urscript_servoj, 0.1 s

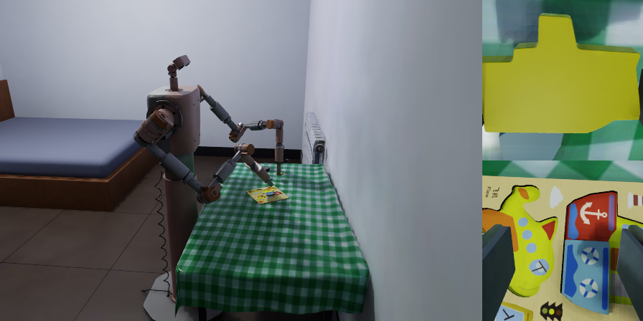R joints 135 -94 -138 -86 20 80 23, 477 47 72, 52 38 -77, 55 -84 -4, 45. L joints -128 -73 136 -90 -46 96 -47, 532 260 50, 1 -19 -98, 0 -98 19, 63. Camera 513 -1776 863, -10 93 -34, 99 10 0
servoj([2.3633, -1.6471, -2.4118, -1.4976, 0.3510, 1.3913, 0.3976]) # right
rq_move(107) # right
servoj([-2.2266, -1.2784, 2.3764, -1.5662, -0.7942, 1.6773, -0.8235]) # left
rq_move(50) # left

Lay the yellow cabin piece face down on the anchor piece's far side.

servoj([2.3788, -1.6668, -2.4246, -1.4729, 0.3311, 1.4210, 0.4132]) # right
servoj([-2.2404, -1.2929, 2.4094, -1.5416, -0.7609, 1.6914, -0.8349]) # left
rq_move(67) # left
